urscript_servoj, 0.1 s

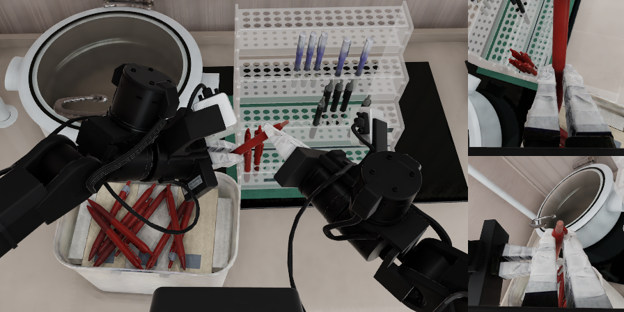R joints 42 88 -58 -31 -7 41, 360 -62 317, 81 58 -9, 36 -61 -71, 9. L joints -41 107 -109 33 -16 29, 350 -9 278, 38 -72 -58, -92 -33 -19, 9. Camera -1 -4 854, 52 -1 -86, 0 -100 2
servoj([0.7355, 1.5285, -1.0144, -0.5364, -0.1221, 0.7114]) # right
rq_move(232) # right
servoj([-0.7159, 1.8737, -1.8954, 0.5833, -0.2757, 0.5115]) # left
rq_move(232) # left

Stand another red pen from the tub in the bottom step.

rq_move(255) # right
rq_move(196) # left
